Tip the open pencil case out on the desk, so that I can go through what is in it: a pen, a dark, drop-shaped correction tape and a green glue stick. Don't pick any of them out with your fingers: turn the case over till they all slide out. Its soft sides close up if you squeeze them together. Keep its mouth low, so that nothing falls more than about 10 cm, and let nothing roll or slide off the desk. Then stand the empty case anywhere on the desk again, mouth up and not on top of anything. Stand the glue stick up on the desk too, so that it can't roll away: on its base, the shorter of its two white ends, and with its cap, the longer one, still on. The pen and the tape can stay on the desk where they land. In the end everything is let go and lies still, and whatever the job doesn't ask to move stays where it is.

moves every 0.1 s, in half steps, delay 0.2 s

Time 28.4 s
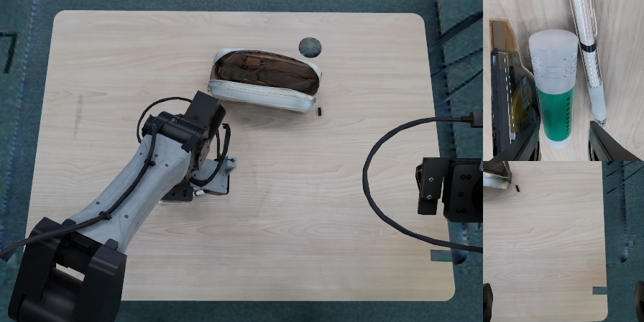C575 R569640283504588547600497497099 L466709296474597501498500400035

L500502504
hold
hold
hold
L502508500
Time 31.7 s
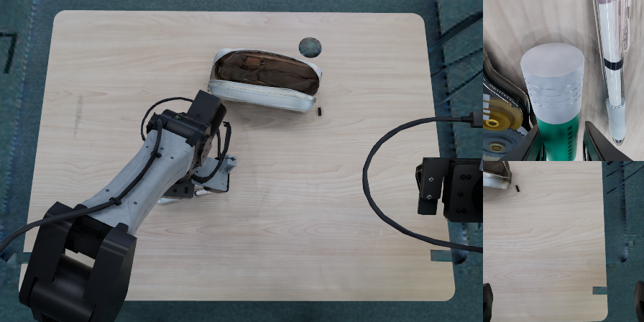C575 R569640283504588547600497497099 L466714298473596500497499400029

L505502492
L505498492
L505498492
L505498492
L505498492
L505498492
L505498492
L503498492
L503498492
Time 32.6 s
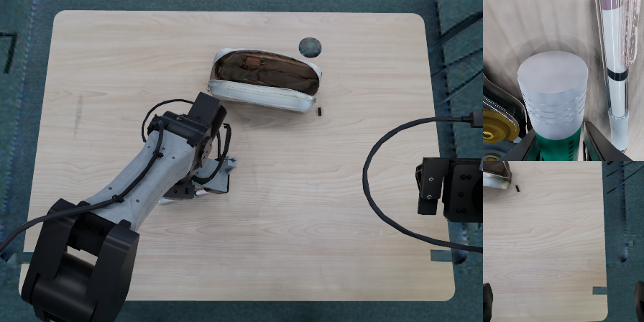C575 R569640283504588547600497497099 L466715298473596500498499400029

L503498492
L504498494
L504498496
L504498498
hold
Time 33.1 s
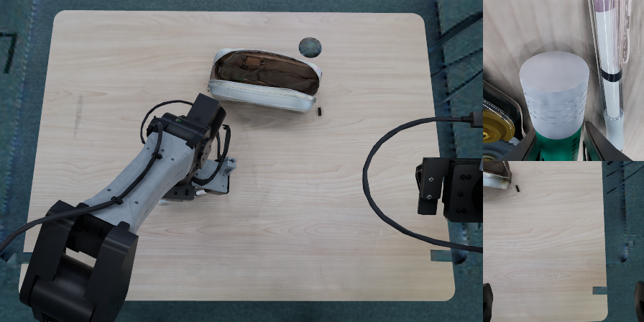C575 R569640283504588547600497497099 L466715297474596500498499400029

hold
hold
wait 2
L502498502500502500488
L502498502500502500488
L498498504500502500493
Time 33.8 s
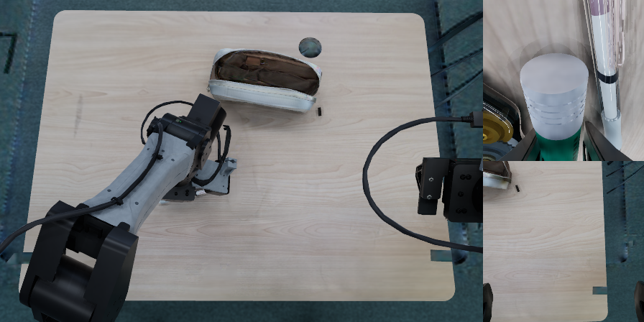C575 R569640283504588547600497497099 L467715297474597499498499400024

L498498504500500500493
L498498504500500500493
L498498504
L498498504
L498498504
L498498504
L498498504
L498498504
L500498504
L500498504
L498500504
L498500504
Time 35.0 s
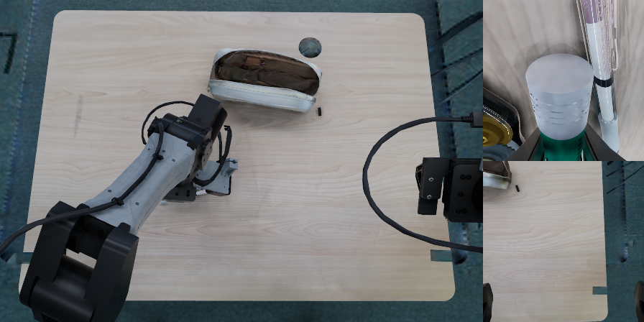C575 R569640283504588547600497497099 L467715297475597499498498400024

L498500504
L498500504
L498500504
L496500504
L496500502
L496502502
hold
L496480504504498500490
L499458508506494496490
L500442526515484481504
L500430544525474466500
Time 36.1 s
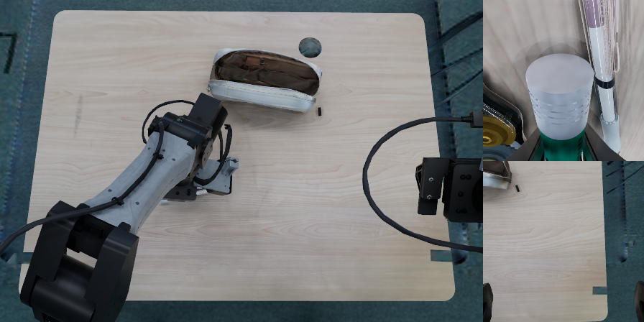C575 R569640283504588547600497497099 L468715297475597499497498400024

L499422562534464449490
L504420570537458437490
L505434566534458429504
L504448556528458424500
L504464546520464420490
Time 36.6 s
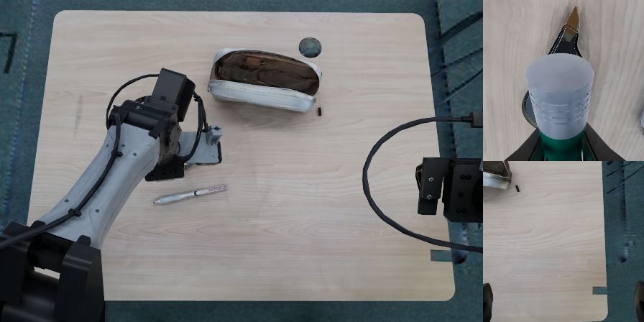C575 R569640283504588547600497497099 L465704311501599517519516403024

L507472542517468416490
L507476540517474412504
L507478534515480409500
L502484526512490405490
L500494520512498403490
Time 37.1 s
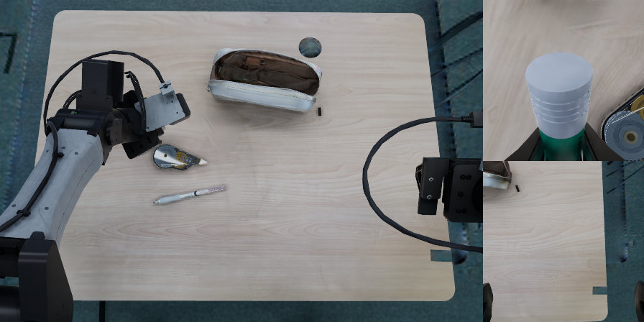C575 R569640283504588547600497497099 L461701326539582541549519415024

L496514504508508405504
L495522490507518407500
L498518478506522419490
L499516468505524431490
L509516463498522450504
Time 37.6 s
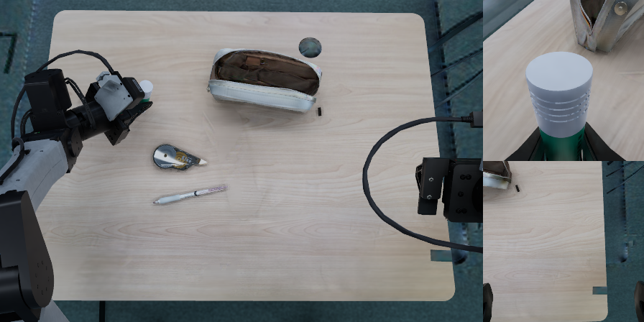C575 R569640283504588547600497497099 L454703336572543554556509418024

L513520463493518464500
L513518467492514477490
L510518471493508485490
L504512476493506489504
L502510478491504491500
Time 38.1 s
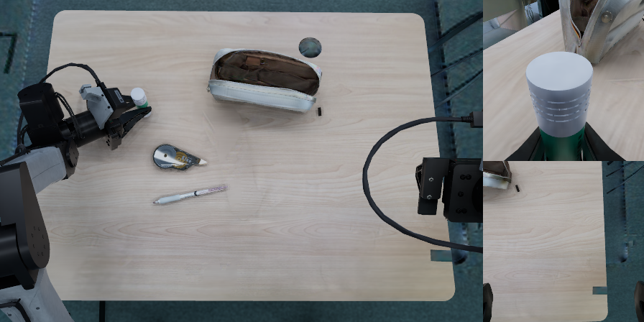C575 R569640283504588547600497497099 L455706334583527549550503414024

L502510480491502491490
L502510480491502493490
L502510480491502493504
L500510480491502493500
L501510482493502493490
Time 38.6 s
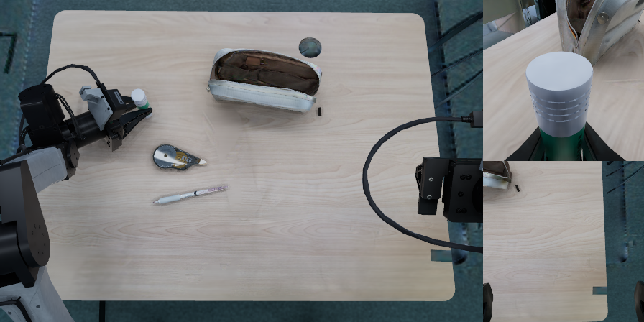C575 R569640283504588547600497497099 L455706334584526548550502413024

L501510488494500496490
L501510492494500498504
L500510496
L500508498496498500490
L500508498
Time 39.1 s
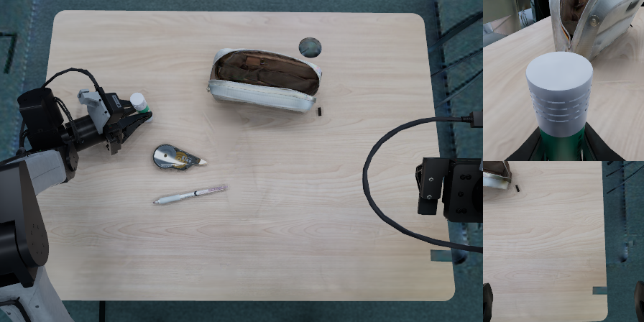C575 R569640283504588547600497497099 L455706332585524547549499413024

L500508498496498500504
L500508498
L500508498498498500490
L500508498
L500508498498498500504
